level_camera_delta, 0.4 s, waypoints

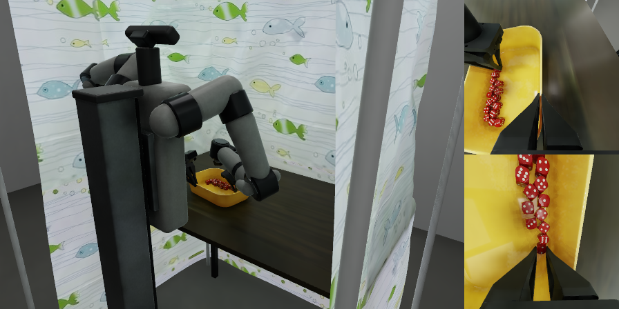R 17 596 1245, 3 96 28, 72 -21 66, 15. L -141 561 1215, 56 73 -40, -71 18 -68, 3. Camera 616, 0 34 94, 100 0 0

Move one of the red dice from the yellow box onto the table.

R497482495499499501485 L499501497499501501497
